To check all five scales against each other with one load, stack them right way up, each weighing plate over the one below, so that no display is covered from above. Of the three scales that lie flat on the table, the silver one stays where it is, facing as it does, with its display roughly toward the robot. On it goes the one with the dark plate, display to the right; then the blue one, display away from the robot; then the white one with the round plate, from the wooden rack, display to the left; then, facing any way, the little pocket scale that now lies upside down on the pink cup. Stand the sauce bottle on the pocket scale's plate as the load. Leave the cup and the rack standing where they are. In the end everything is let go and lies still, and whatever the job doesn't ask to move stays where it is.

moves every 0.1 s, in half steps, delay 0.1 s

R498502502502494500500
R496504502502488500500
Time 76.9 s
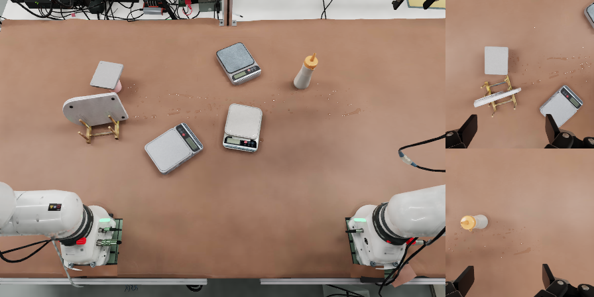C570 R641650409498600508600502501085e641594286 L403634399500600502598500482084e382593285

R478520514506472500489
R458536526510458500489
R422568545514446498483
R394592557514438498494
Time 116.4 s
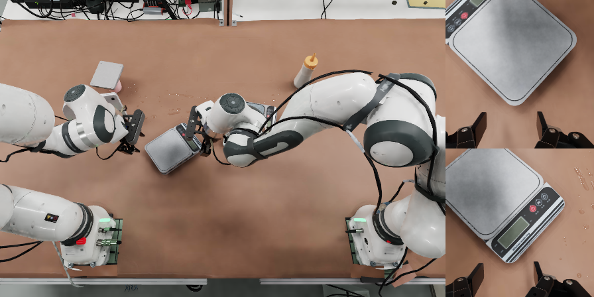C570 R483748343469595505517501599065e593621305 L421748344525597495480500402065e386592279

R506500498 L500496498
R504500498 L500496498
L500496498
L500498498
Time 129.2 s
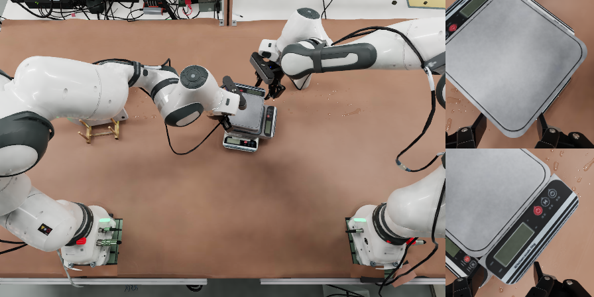C570 R542732391473595485451500587065e635616323 L506727358524596514548501412065e405602298

R448510470486484510500 L572506572508488482500
R448510470486484510500 L572506572508490482500
R446506466486486510500 L568504572508490484500
R446506466486486510500 L566504572508492484500
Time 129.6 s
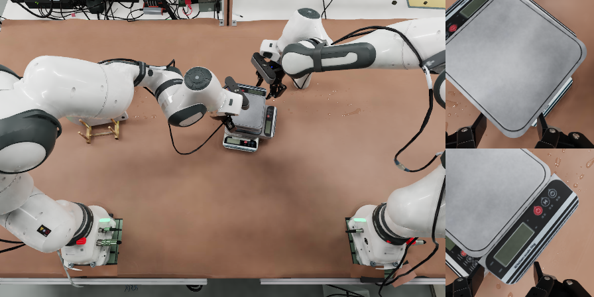C570 R544734393473595484449500586065e635618324 L508729359524596515550501413065e407603299

R446506464486486508500 L566506572508492484500
R444504462486488508500 L562502570508492484500
R442502460486488508500 L560500568508492484500
R440500458486488510500 L558498568508494484500
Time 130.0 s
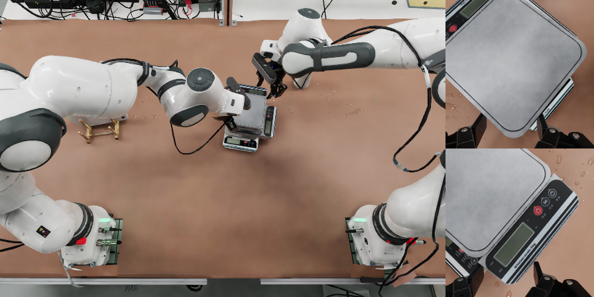C570 R544735394473595484448500586065e635619325 L509730360524596515551501414065e408604300

R438498458486488510500 L556496568508494484500
R440498458486488510500 L556496568508494484500
R440498458486490510500 L556496568508494484500
R440498458486490510500 L556496568508494484500
R440498458486490510500 L556496568508494484500
R440506462486490510500 L557506576508494484500
R440514468486492510500 L557516584508496484500
R442520474486492510500 L559528590508496484500
R440526478488492510500 L559536592508498484500
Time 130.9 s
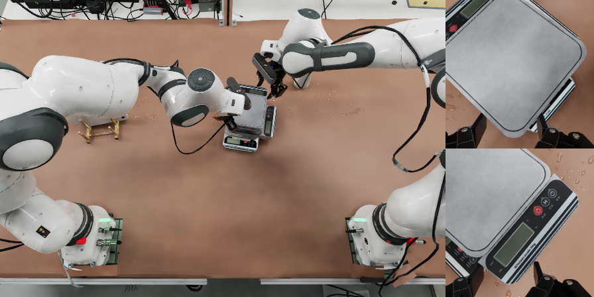C570 R545736395473595484449500586065e635620326 L510731361524596515551501414065e409605301

R438526476488492510500 L557538590508498484500
R436524472488492510500 L555538586508498486500
R434522466488492510500 L553532580508498486500
R432520462488490510500 L552524574508498486500
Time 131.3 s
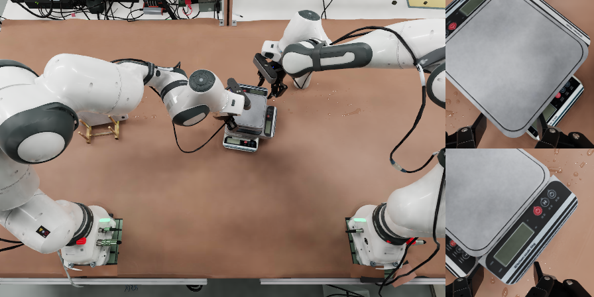C570 R546740397473595484450500587065e635622328 L510737363524596515550501414065e411608305

R434520458488490510500 L552520570508496486500
R434520458488490508500 L552516570508496486500
R438518460488490508500 L548514564508496486500
R442520462490490508500 L544520558506496488500
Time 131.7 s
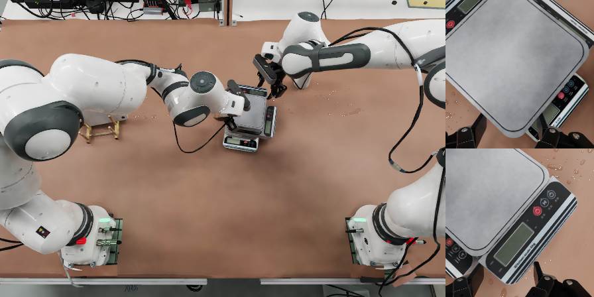C570 R546742397473595484450500587065e635623329 L510739363524596515550501413065e412609306

R454520472492490506500 L532522542504496490500
R464518480494490506500 L524524532502494494500
R464518480494490506500 L522524530502494494500
R472516486496490504500 L516524520500494496500
R478514492496490504500 L510526512500494496500
R482512496496492504500 L506526506498494498500
R484512496496492504500 L504526504498494498500
R488510500496492502500 L500526502
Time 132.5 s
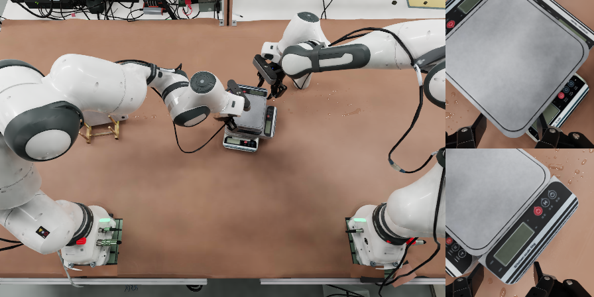C570 R546742397473595484449500586065e635623329 L510739363524596515550501414065e412609306

R492510502498492502500 L494524498
R496508506498494502500 L492522494
R500508510498494502500 L492518492498496500500
R502506510498494502500 L494514494
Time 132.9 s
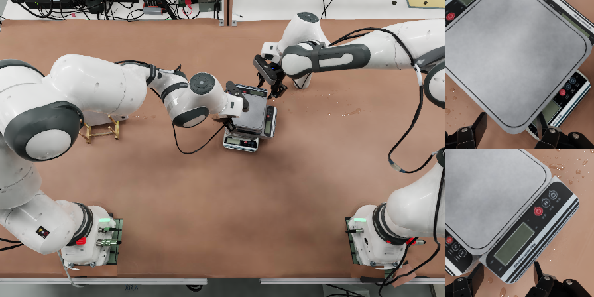C570 R546742397473595484448500586065e635623329 L508741362523596514551500414065e412609306

R502506510498494502500 L498510498
R498506510498496502500 L500508500
R496504508498496502500 L500506500
R496504508498496504500 L502506500
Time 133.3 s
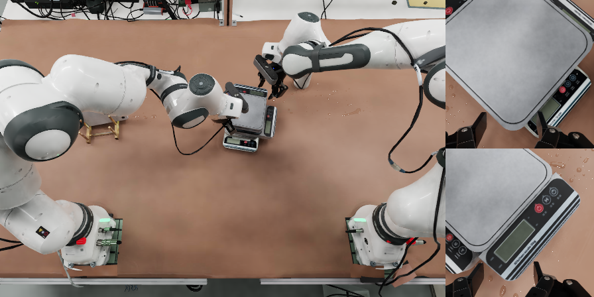C570 R547742398474595484448500585065e635623329 L508741362523596514551500414065e412609306

R494504508498496504500 L502508500
R494502508 L502508502
R492502506 L502506502
R492502504 L504506504
